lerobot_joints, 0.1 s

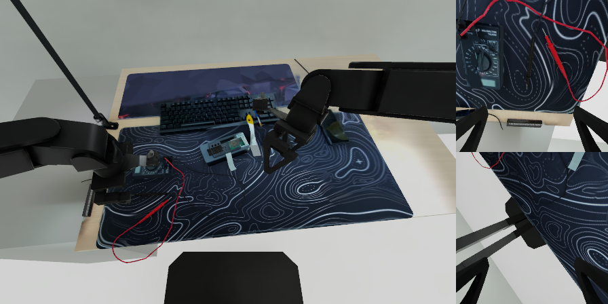R joints -71 38 97 -102 -105 -6 69, 434 -85 205, -40 32 -86, 67 -53 -52, 99. L joints 53 -60 -89 106 51 -26 -65, 416 280 121, -1 1 -100, -98 -19 1, 99. Torso joints 40. Base. Camera 221 25 601, 51 0 -86, 0 -100 0
{"right_j1.pos": -70.7, "right_j2.pos": 37.8, "right_j3.pos": 96.9, "right_j4.pos": -102.0, "right_j5.pos": -104.9, "right_j6.pos": -5.7, "right_j7.pos": 69.0, "right_grip.pos": 99, "left_j1.pos": 53.5, "left_j2.pos": -60.1, "left_j3.pos": -88.6, "left_j4.pos": 105.5, "left_j5.pos": 51.2, "left_j6.pos": -25.9, "left_j7.pos": -64.7, "left_grip.pos": 99, "t1.pos": 40.0, "forward.pos": 0.0, "left.pos": 0.0, "turn_left.pos": 0.0}

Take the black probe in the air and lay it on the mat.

{"right_j1.pos": -70.7, "right_j2.pos": 37.8, "right_j3.pos": 96.9, "right_j4.pos": -102.0, "right_j5.pos": -104.9, "right_j6.pos": -5.7, "right_j7.pos": 69.0, "right_grip.pos": 100, "left_j1.pos": 53.7, "left_j2.pos": -60.2, "left_j3.pos": -87.5, "left_j4.pos": 106.2, "left_j5.pos": 51.4, "left_j6.pos": -26.1, "left_j7.pos": -65.6, "left_grip.pos": 100, "t1.pos": 40.0, "forward.pos": -0.1, "left.pos": 0.0, "turn_left.pos": 0.0}
